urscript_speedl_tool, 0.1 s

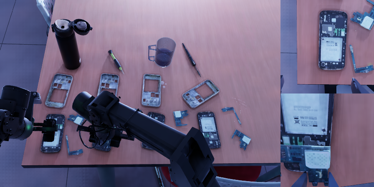R -55 827 310, 0 100 1, 98 0 -19, 23. L -263 745 308, 0 94 33, 100 0 0, 81. Camera 868, 5 86 51, 100 -6 0

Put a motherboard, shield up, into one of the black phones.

speedl(in_tool([-0.001, -0.009, 0.033, 0.00, 0.00, 0.00]), a=5) # right
rq_move(205) # right
speedl(in_tool([0.000, 0.000, 0.000, 0.00, 0.00, 0.00]), a=5) # left
rq_move(20) # left
